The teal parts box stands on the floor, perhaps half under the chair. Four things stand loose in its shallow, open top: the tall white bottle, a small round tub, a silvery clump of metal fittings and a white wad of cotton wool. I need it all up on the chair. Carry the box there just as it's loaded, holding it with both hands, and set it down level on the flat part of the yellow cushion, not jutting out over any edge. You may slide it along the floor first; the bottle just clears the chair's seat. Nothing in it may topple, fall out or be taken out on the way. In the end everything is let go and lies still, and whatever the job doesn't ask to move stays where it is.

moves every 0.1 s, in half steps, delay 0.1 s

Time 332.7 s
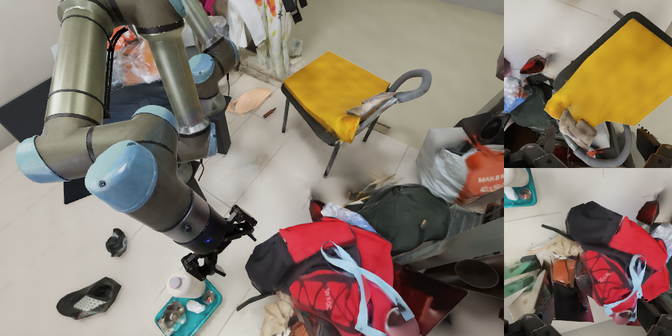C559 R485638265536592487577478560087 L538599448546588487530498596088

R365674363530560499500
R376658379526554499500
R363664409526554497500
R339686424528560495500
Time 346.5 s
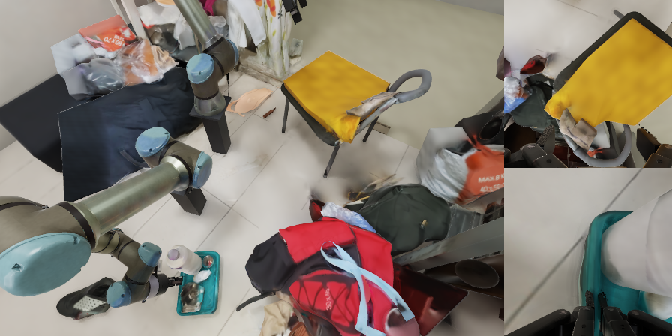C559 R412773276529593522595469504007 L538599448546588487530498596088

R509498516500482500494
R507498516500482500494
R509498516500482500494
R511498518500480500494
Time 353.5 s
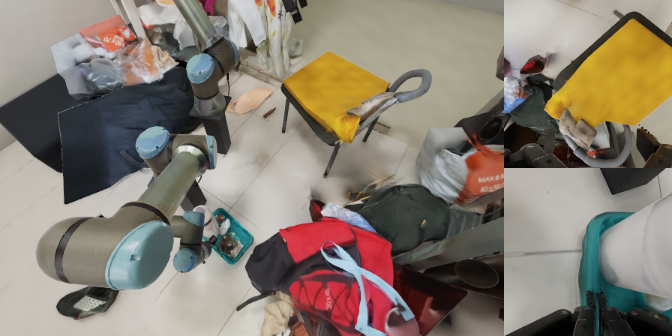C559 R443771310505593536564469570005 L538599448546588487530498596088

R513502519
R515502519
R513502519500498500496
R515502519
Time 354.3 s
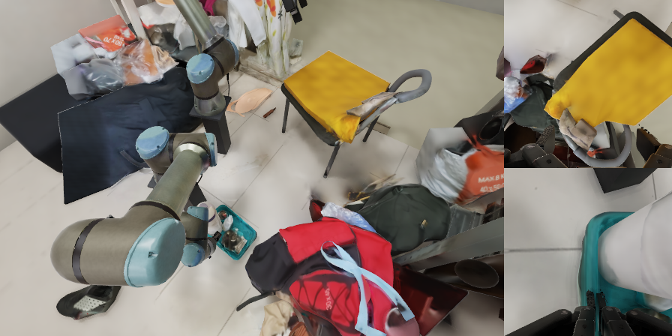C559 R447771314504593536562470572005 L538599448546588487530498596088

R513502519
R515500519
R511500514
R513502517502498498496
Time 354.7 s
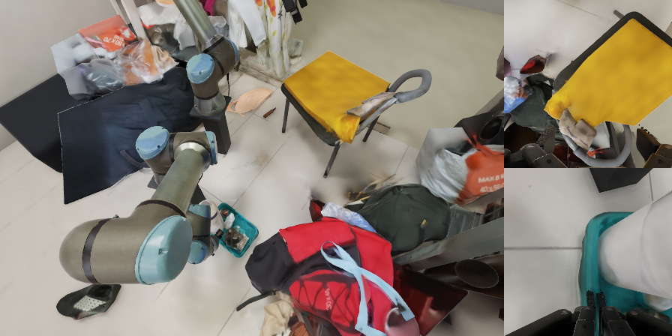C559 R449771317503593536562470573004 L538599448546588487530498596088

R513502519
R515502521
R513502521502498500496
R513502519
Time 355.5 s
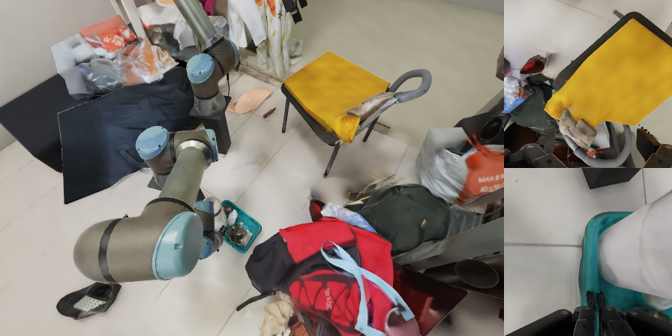C559 R453771321503593536560470574004 L538599448546588487530498596088

R513502519
R513500519
R513500521
R513502519502498500496
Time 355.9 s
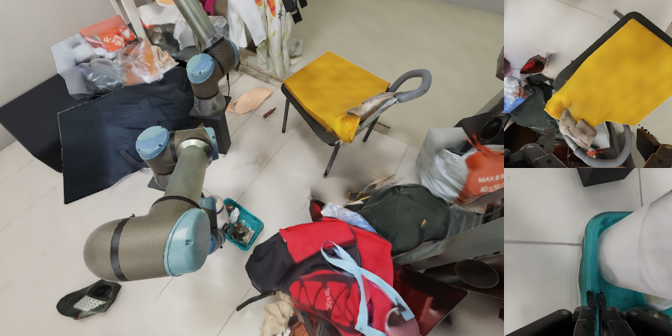C559 R455771323502593536559470575004 L538599448546588487530498596088

R513502521
R513502517
R511502516
R513502519
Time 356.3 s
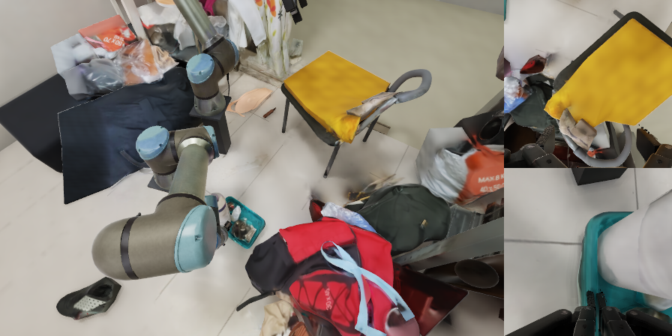C559 R458771325502593536559470575004 L538599448546588487530498596088

R513502517
R513500517502498500496
R513500519
R513500517
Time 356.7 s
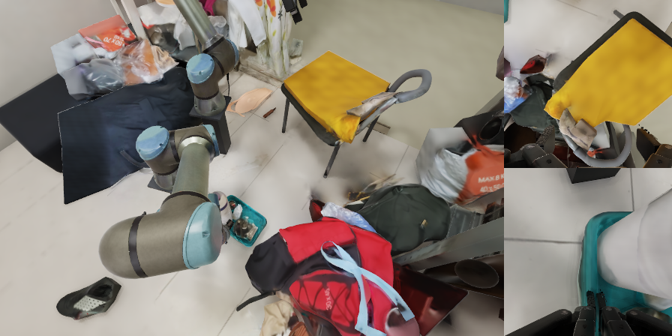C559 R460771327502593536558470575004 L538599448546588487530498596088

R513502515
R513502517
R513502517
R513500517
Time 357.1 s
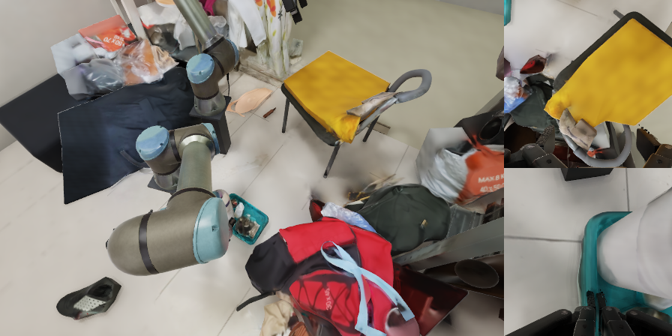C559 R462771329501593536558470576004 L538599448546588487530498596088

R513500519502498498496
R511502516
R511502516
R513502519
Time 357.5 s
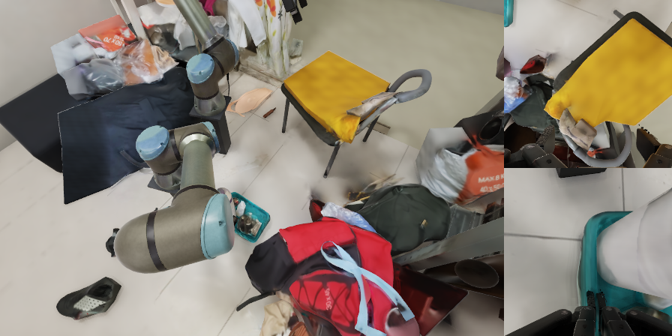C559 R464771331502593536557469576004 L538599448546588487530498596088

R513500519
R513502519
R513502519
R513502517
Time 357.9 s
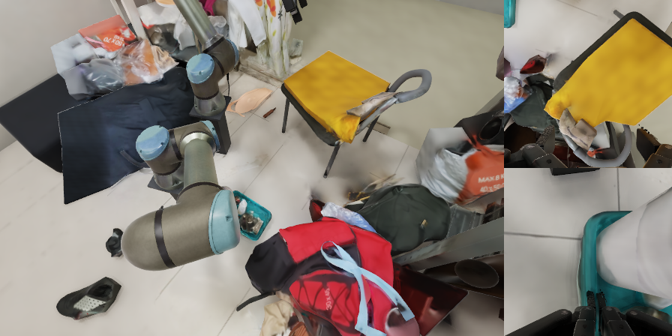C559 R466771333502593536557469576004 L538599448546588487530498596088

R513502515
R513502517
R511502514
R511502514
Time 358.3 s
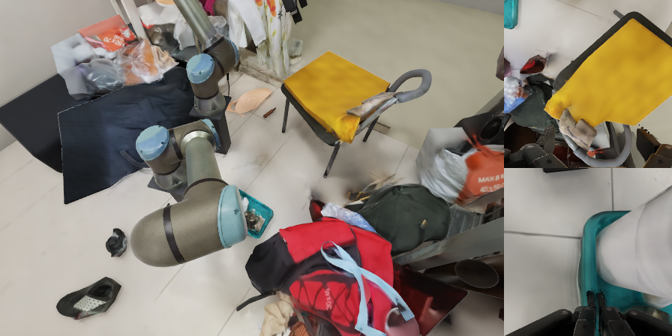C559 R468771336502593536557469576004 L538599448546588487530498596087

R513502517
R513502517
R513502515502498500496
R513502517
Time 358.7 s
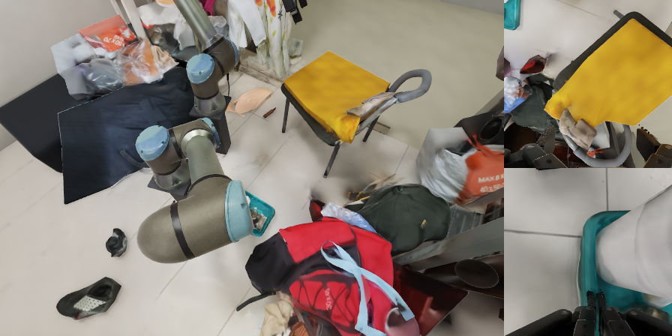C559 R470771337502593536557469576004 L538599448546588487530498596087

R500500500500500500496
R500500500
hold
hold
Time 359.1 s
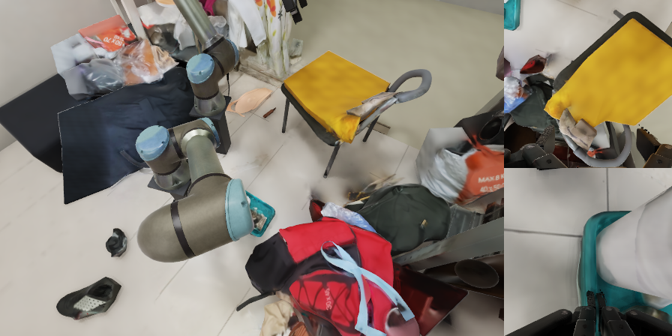C559 R470771337502593536557470576004 L538599448546588487530498596087

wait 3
R500502502
R500504502500500500514
R500506502500500500512
R500506500500500500512
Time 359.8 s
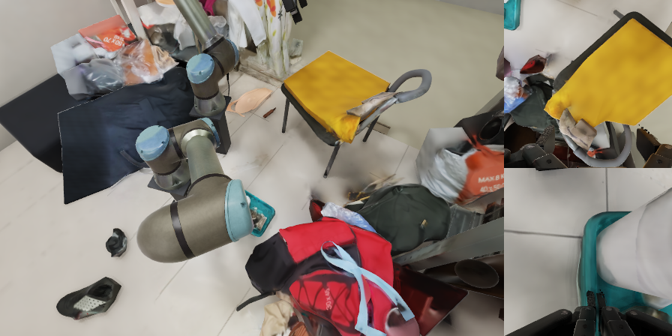C559 R470771338502593536557469576010 L538599448546588487530498596087

R500506500
R500506498502498500500
R500508500502496500500
R500506498
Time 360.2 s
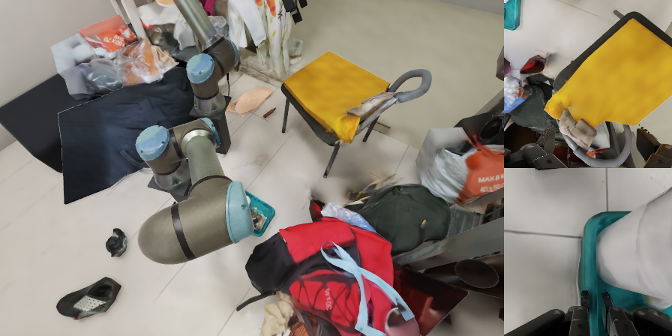C559 R470772338502593537557469576016 L538599448546588487530498596087

R502506498500496502500
R500506498500494502500
R500508498500494502500
R500504496
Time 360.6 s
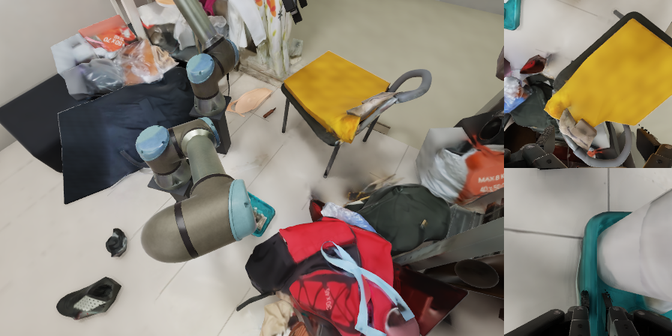C559 R470773338500593538555468578016 L538599448546588487530498596087

R500504498500498500495
R500504500500498500495
R500504498500498500485
R500502498500500500490
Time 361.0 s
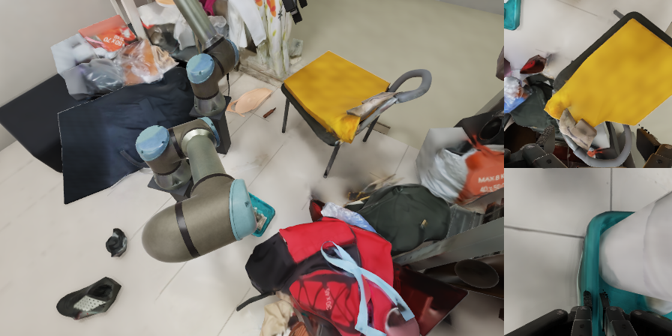C559 R470773338499593538553468578010 L538599448546588487530498596087

R500502498500500500490
R498494498500500500494
R500498498500500500493
R500496500500500500493
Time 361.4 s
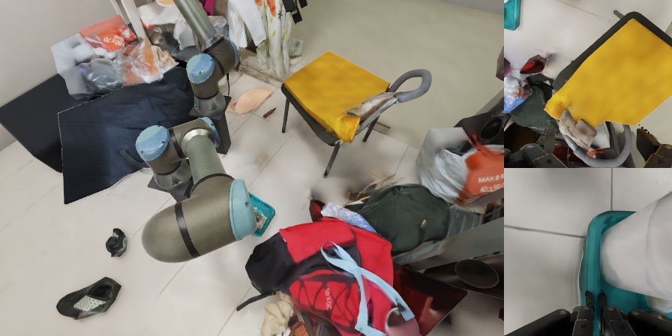C559 R470773338499593538553468578007 L538599448546588487530498596087

R500500498
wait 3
R500498498
R500494498
R504492500
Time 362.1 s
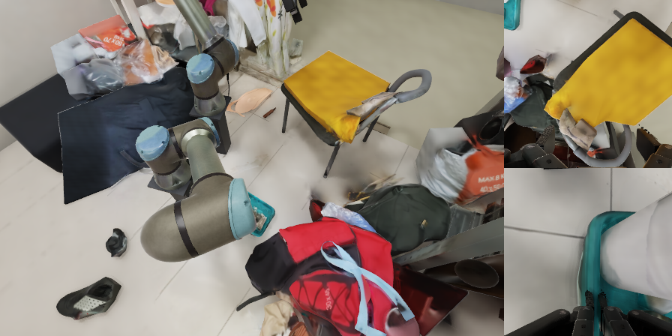C559 R470773338499593538553468578007 L538599448546588487530498596087

R508494504
R514496509
R518498511
R522498509
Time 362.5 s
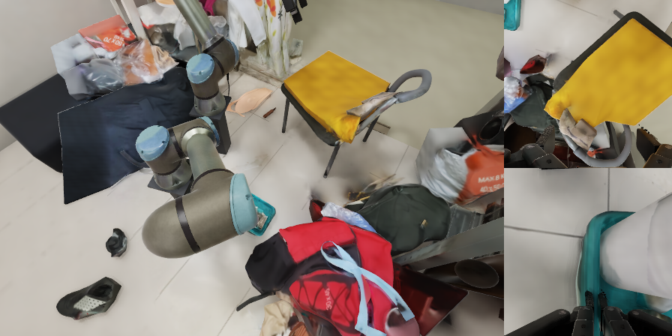C559 R472772338499593538553469578007 L538599448546588487530498596087

R522500509
R516500507
R516500507
R518500507
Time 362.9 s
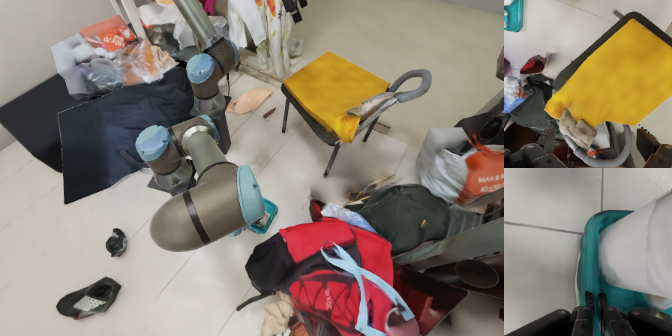C559 R475772340499593538553469578007 L538599448546588487530498596087

R516498505
R516500507
R516500507
R518500507500502500493
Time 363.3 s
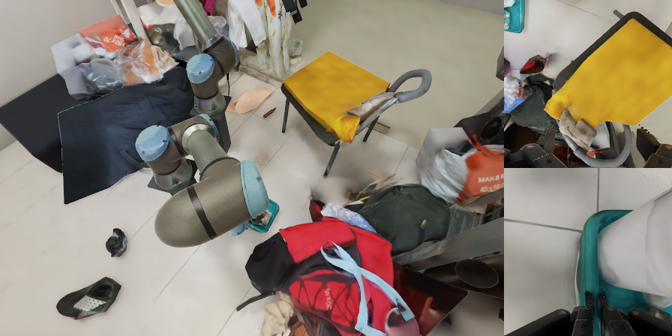C559 R477772341499593538553469579007 L538599448546588487530498596087

R514500505
R516500505
R516500507
R516498507
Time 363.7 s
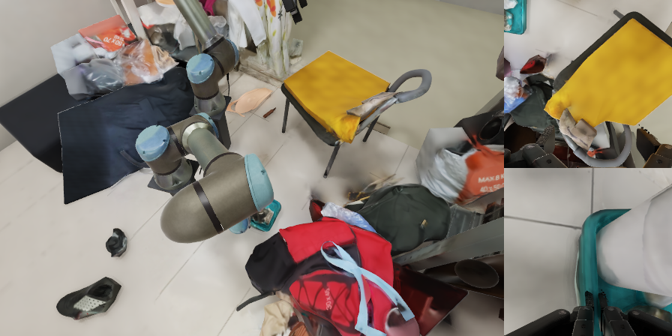C559 R480772342499593538554469578007 L538599448546588487530498596087

R514500505
R514500505
R512500504
R508500502
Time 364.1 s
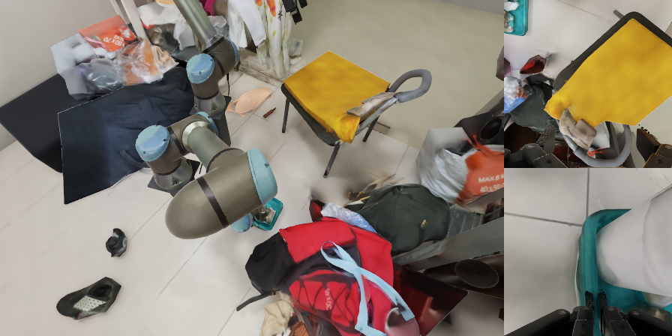C559 R482772343499593538554469578007 L538599448546588487530498596087

R508500502
R508500500
R510500502
R510500502
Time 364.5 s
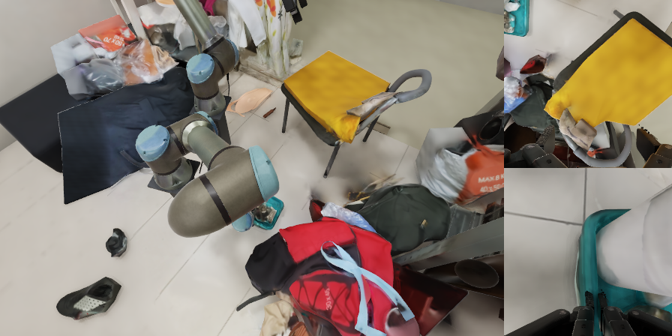C559 R483772344499593538554469578007 L538599448546588487530498596087

R508500502
R508498502
R508498500
R508500500
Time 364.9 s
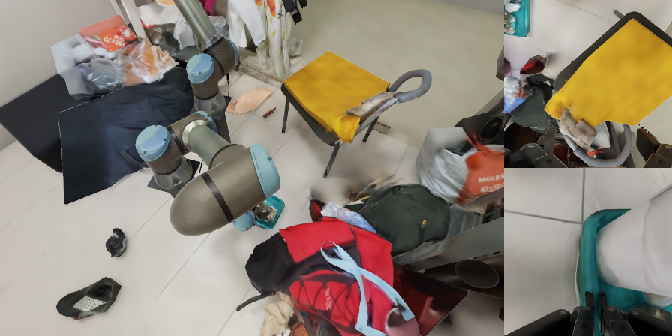C559 R484772345499593538554469578007 L538599448546588487530498596087

R506500500
R506500502
R506500502
R508500502
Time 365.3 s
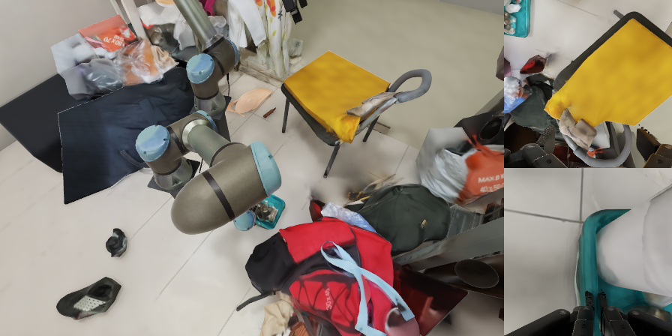C559 R485771345499593538554469578007 L538599448546588487530498596087

R508500502
R508500502
R508500502
R506500500
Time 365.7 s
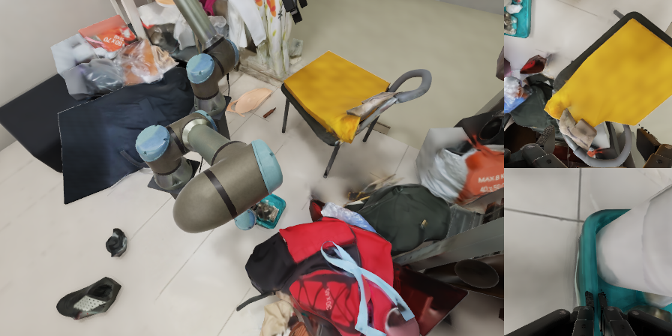C559 R485772345499593538554469578007 L538599448546588487530498596087

R504500500
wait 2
L504506492
L519522473500502504500
L540548441498504508500
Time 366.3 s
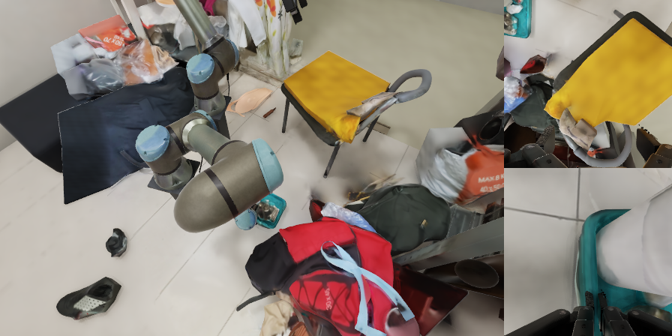C559 R486772346499593538554469578007 L538599448546588487530499595087

L557578408496506512500
L567608380495506514500
L569640359495506518500
L564670344497508520500
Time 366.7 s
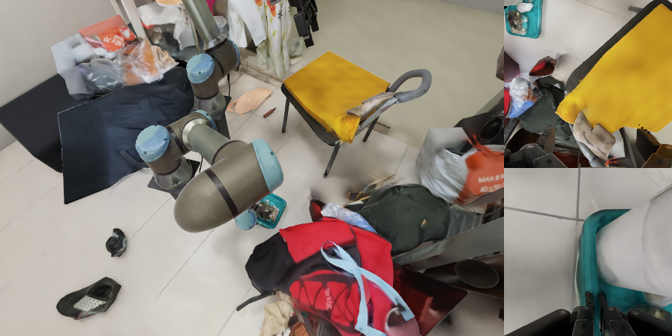C559 R486772345499593538554469578007 L548614431539590483533503594087

L548700336495508524500
L526724335497508526500
L502746342497508528500
L475760357499508528500
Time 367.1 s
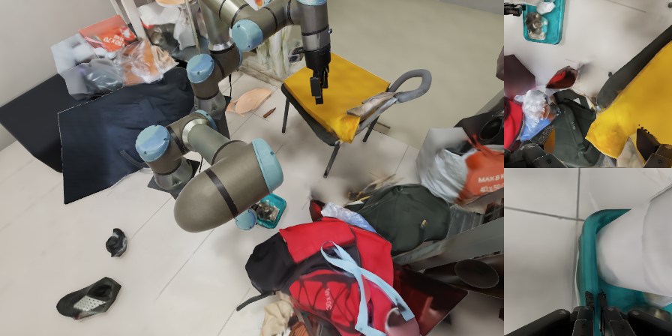C559 R486772345499593538554469578007 L557650402525595480536511593087

L449766378499508528500
L424764403501508528500
L403756428503508526500
L388742454505506526500
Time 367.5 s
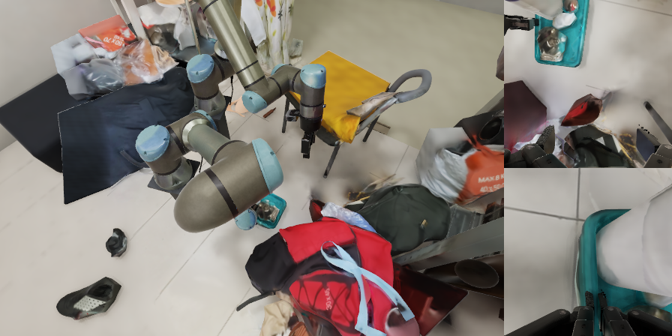C559 R486772345500593538554469578007 L547697380507597478538517591087

L379720477505504524500
L378694499505504524500
L383664514505504520500
L397634524505504518500
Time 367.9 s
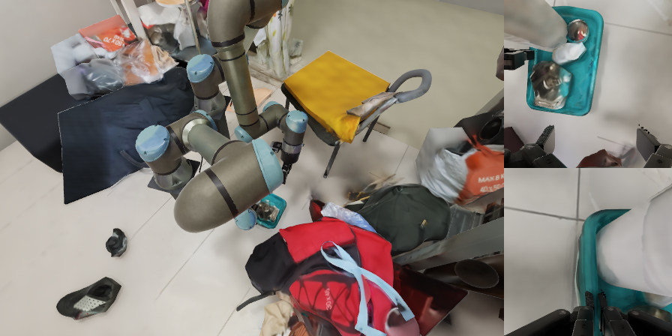C559 R486772345500593538554469578007 L526736376492598481538521590087

L413606527505502514500
L435574526504502510500
L457544516504500506500
L480520507
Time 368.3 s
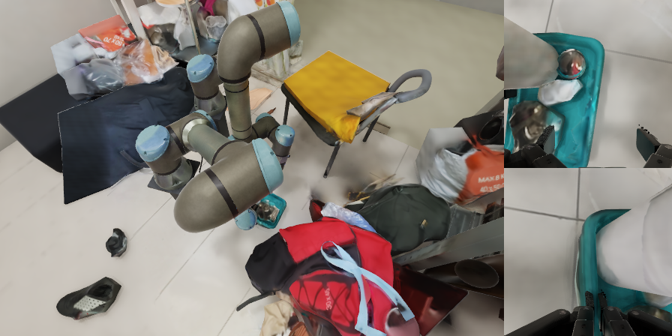C559 R486772345500593538554469578007 L511754381483597484538521590087

L494506502
hold
hold
hold
L496506502496502500460
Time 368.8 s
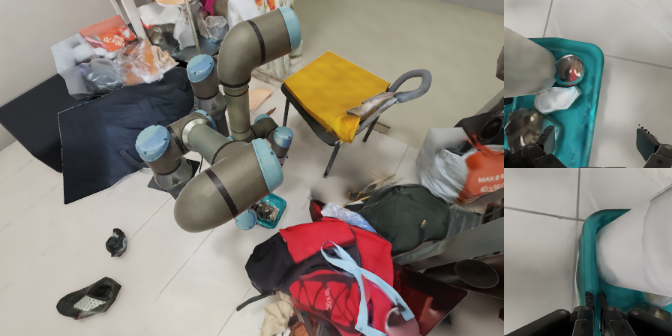C559 R486772345500593538554469578007 L510756381483597485538521590087

R500502500 L492512504494504500460
R500502500500496500493 L488520510492506500460
R498504500500494500493 L486522509492508500460
R498504502500492500514 L486526511492508500470
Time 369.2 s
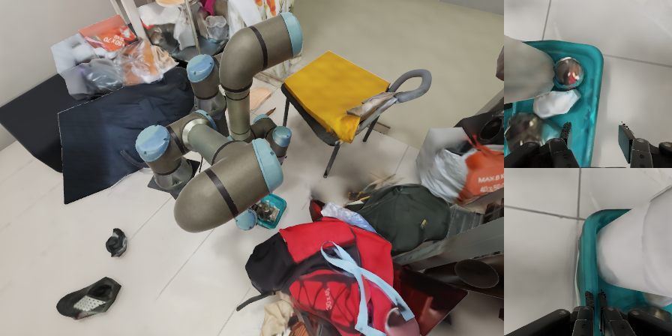C559 R486772345499593537553469579007 L509758382482597482540524588050

R498504502500494500508 L486524511494508500477
R498504502500494500508 L486524511494506500489
R496506502500494500500 L484524511494506498500
R496506502500494500500 L484526511494504500500
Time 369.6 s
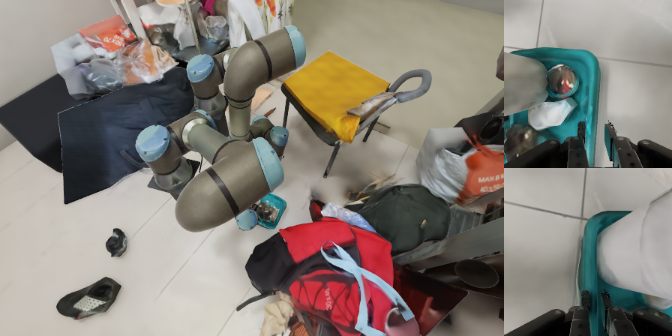C559 R486772345498593537550469581015 L506762383482596478544528585024

R496506502500494500500 L484526511496504500500
R498504502 L484524503496504500500
R498504504 L482522497496504498500
R498502504 L480518487
